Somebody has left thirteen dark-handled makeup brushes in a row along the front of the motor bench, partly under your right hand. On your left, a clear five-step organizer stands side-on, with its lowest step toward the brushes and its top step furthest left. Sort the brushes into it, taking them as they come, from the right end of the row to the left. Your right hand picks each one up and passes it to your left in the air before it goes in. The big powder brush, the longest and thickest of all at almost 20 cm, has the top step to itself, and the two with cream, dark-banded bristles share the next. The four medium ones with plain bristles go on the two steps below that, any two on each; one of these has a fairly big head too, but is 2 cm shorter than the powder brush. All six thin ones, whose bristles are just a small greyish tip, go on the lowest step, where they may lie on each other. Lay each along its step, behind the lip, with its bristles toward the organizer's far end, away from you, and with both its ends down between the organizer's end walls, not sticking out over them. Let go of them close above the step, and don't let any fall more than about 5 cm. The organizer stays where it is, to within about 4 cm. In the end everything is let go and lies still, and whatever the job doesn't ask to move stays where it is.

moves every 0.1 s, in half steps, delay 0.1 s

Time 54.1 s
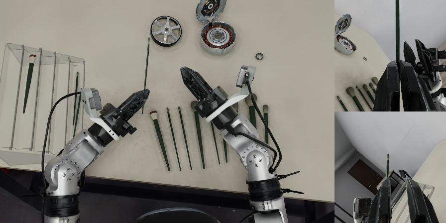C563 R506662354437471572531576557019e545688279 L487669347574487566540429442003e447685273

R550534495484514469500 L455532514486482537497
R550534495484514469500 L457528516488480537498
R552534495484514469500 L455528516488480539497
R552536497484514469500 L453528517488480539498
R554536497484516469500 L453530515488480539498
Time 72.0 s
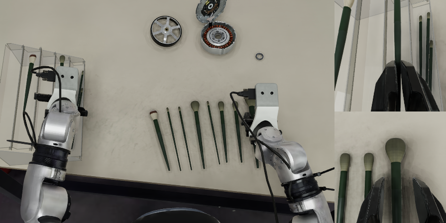C563 R550711352503567575600500496035e562680277 L432701364471566569593536505005e442666289

R496522498 L498524496
R498514498500500500465 L500518496498502500514
R496510498498500500465 L502514496498502500508
R496508498498500500480 L502512496
R496508498498500500488 L500512494
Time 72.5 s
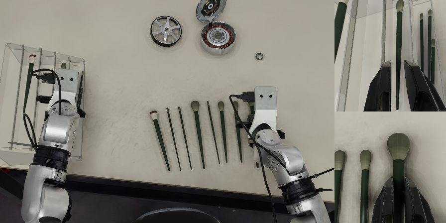C563 R550714352503566575600500496013e561681276 L431703364471565570593536504014e442666289

R494506498498498500488 L500514494
R494508498498498500488 L502510496
R494496496 L506492498
R496486496 L508478498
R488464497500498506490 L520458495500502494516
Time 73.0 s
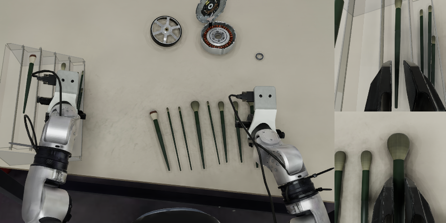C563 R550714352503566575600499496013e561681277 L431704363471566569593537503013e442667289

R484446501505496512490 L528438498505504486516
R470436506513492523490 L542442492507510474510
R460438506516490531490 L549454489512516465500
R452442507518488535490 L553462487514518459500
R450444505520488537490 L555464485514520455500
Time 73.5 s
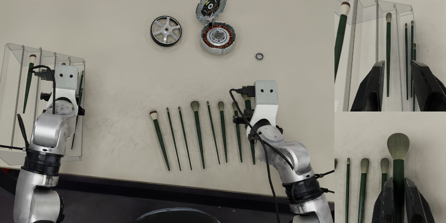C563 R544705352492563577599511501013e562680277 L437695361484567573597524499029e439666287

R450442505522488537490 L557462487514520455500
R450442505522488537490 L555460485514518455500
R450440505520486539490 L555460485514518455500
R450442505520486539490 L553458485515518453500
R452442505520488537490 L549458485516520455500
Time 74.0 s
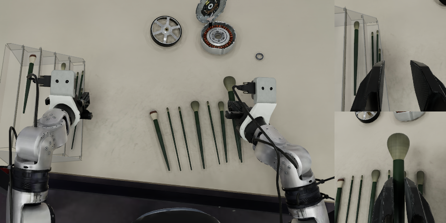C563 R533695353470547583592536513013e561682275 L449689358515560578599493487029e435669281

R452444503520488537490 L549458485516520455500
R452442503520488537490 L549456485516518455500
R452442503520486539490 L551456485516518455500
R452442503520486537490 L551456483517518453500
R454442504520488537490 L549458481516518455500
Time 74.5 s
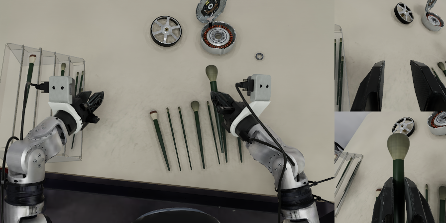C563 R522685354452526584578557528013e557685276 L459683354542543580589465472029e435673277

R454442504520488537490 L549456481514518455500
R454442504520488537490 L549456483514520455500
R456444504520488537490 L547456481515520453500
R454446504520488535490 L545458480515518453500
R452448501518486535490 L543460480514518455500
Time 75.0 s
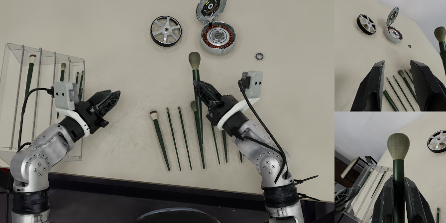C563 R511674355441499580556571542013e551687277 L470676351563518575569442456029e437678274

R452446501518486533490 L543458480514518455500
R452448499518486533490 L541460480514518455500
R456452500518488531490 L537466480512516459500
R468466498513492523490 L525474485510512470500
R472470498511492519490 L521478487507510474500
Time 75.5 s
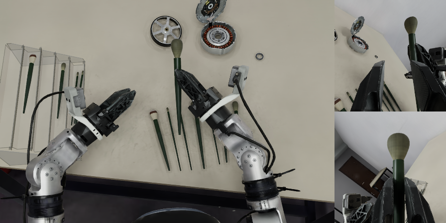C563 R502664356437474574533577555013e543688280 L480669347573490567543430443029e442683273

R472472496511492517490 L521482487505510476500
R472472496511492515490 L521484487505510476500
R478476497509494513490 L517486489505508480500
R480478497507494510490 L515488491503506484500
R482484495506496508490 L510490493503506488500
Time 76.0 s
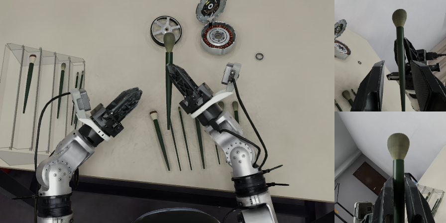C563 R497660357438463570523577560013e539688282 L484666346574477562530428438029e445685273

R482484495506496506490 L511490491503506488500
R480480495508494508490 L513490491503506486500
R480480495508494508490 L515488491503506486500
R482484495508494506490 L511492491501506488500
R486488495506496504490 L506496492500504492500
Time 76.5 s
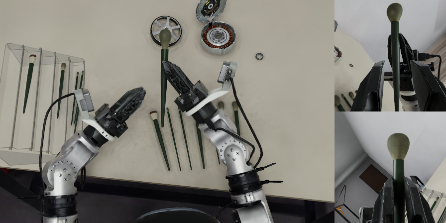C563 R495658357439458568517576563013e537687283 L486664345574470560523427435029e447686273

R488490495 L504496494500504494500
R490490493 L504496496
R490488493 L504498496
R490488493 L504496494
R492490494 L502496496
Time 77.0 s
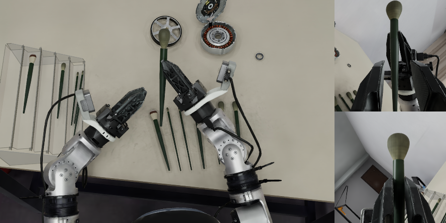C563 R495658357440457567516576563014e537687283 L486664344574469559521427435029e447686273

R494494496 L502496496
R496494496
hold
hold
hold
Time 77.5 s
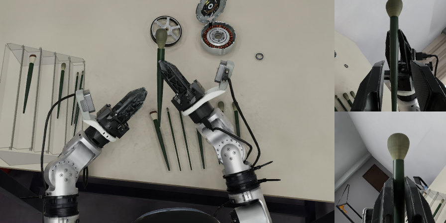C563 R494656356439455565515575565014e536687283 L486663344575468558520427435029e448686273

hold
L510504501
L518504503
L538508506
L550512509
L546508506
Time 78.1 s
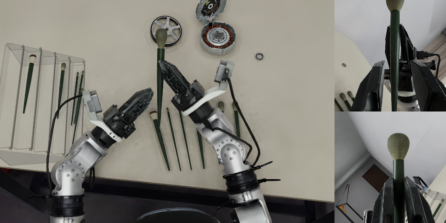C563 R494656356439456566515575565014e536687283 L491665344574467558518426435029e450687273

L536506506
L520504505502498504470
L510500503502500504470
L504500502502500502484
L504498500502500502490
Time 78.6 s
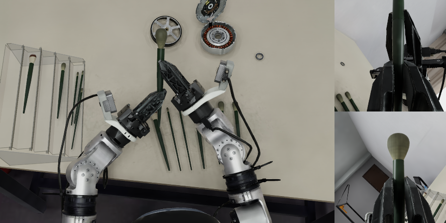C563 R494656356439455566515575565014e536687283 L496666345574468559519426436010e453688273

L504498502502500502490
L504496500502500502490
R500502502500500500516 L504498500
R500502500498500498516
R500502500498500498512
hold
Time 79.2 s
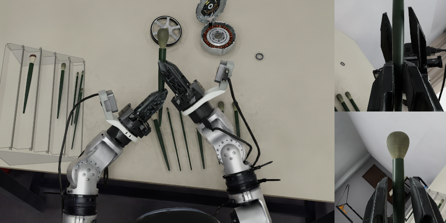C563 R494656356439456566515575564027e536687283 L497666345575468559520427435010e453688273

hold
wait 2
R510500499 L488498499
R520500499 L476496499
R534506496498502494500 L454496500498496508490
R544512496495504490500 L440498501493492516490
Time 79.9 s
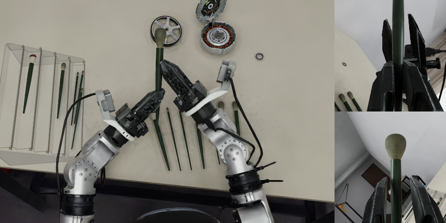C563 R495657356438457566517575564028e538687283 L494666345575470559522427435010e452687273

R542522496489508479500 L432506502489488527490
R536530496487510473500 L432512504486486533490
R534534496486512469500 L430516506486484535490
R536536498486512467500 L430514506486484535490
R536536498486512467500 L430512506488482535490
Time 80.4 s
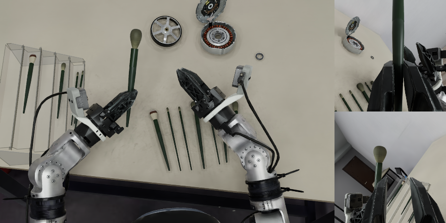C563 R504664355436476573535575556028e546688279 L480668346573493568545431444010e442683272

R538538498484512467500 L427510508488482537490
R538540498484512469500 L427510508488482537490
R540538498484514469500 L425510508488482537490
R540540498486514467500 L423514508486480535490
R540538498486514467500 L421514508486480537490
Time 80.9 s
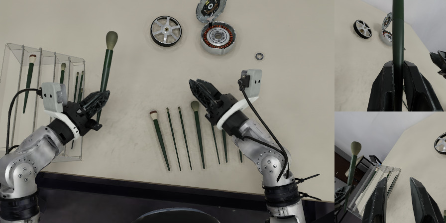C563 R512673354439502579558569543028e553686277 L465670348562520576571445456010e433675273

R542540500486514467500 L419514510486480537490
R542540500484514467500 L417516510486478539490
R544540498484514467500 L419520508486478539490
R542540498484514467500 L417518508486478539490
R542540498484514467500 L415518507486478539490
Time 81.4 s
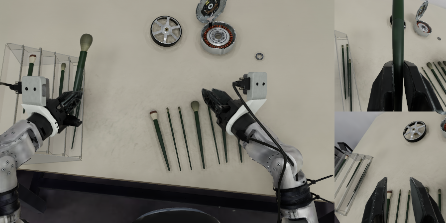C563 R520682353450526583578555530028e557684276 L450672349542542580589466471010e428667273

R542542498484514467500 L415518507486478539490
R542540498486514465500 L413518507486478539490
R542538498486514465500 L413516507486478539490
R544538500486514465500 L412516505486478541490
R546538500486514465500 L412516503486476541490
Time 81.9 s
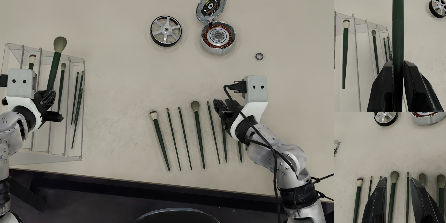C563 R527691351466547582592536517028e560682277 L434675351517559579599493485010e426660275

R548540501484516465500 L410518503486476541490
R546538500486516467500 L416514501488478537490
R538528502489512475500 L432508500492482528490
R534522502491510479500 L442504501495484522490
R534518504493510482500 L446502501495484520490
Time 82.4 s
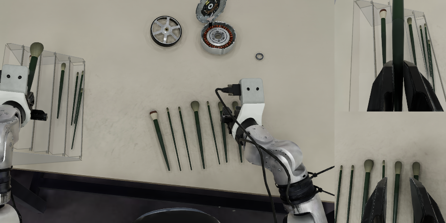C563 R534698350483560578598516509028e560681278 L421678352491567574598518495010e427655278

R532516504495510482500 L450500499495486518490
R530514504495510484500 L456500500497488516490
R526510503497510488500 L462500500497490514490
R522506503498508492500 L468496498499492510490
R520504505498506492500 L470496498500492508490
